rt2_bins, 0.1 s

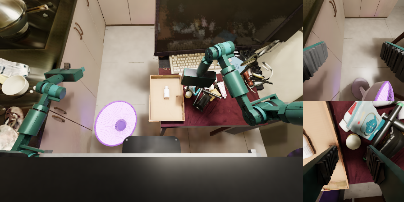R 432 -230 95, -1 0 -100, -14 -99 0, 44. L 559 452 113, 76 -1 -65, -1 -100 1, 80. Base. Camera 59 -2 842, 37 0 -93, 0 -100 0

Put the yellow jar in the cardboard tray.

0 128 128 128 129 127 126 118 128 128 128 128 128 128 0 128 128 128
